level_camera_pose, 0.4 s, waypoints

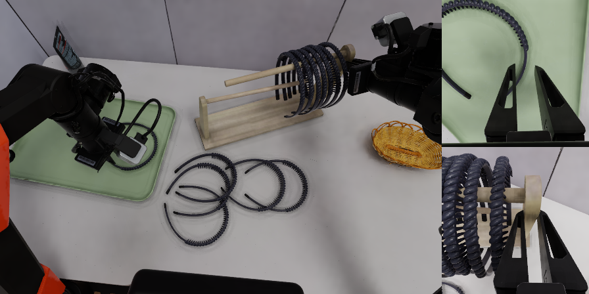R 261 442 408, -27 51 82, 95 0 32, 11. L -237 586 266, 4 100 1, -39 2 -92, 17. Camera 657, 0 89 45, 100 0 0
R565610352473551582595500532011 L441646316504600501461502408017

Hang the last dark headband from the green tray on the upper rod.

R565610352472550582595501532000 L436647317502600500458501409017
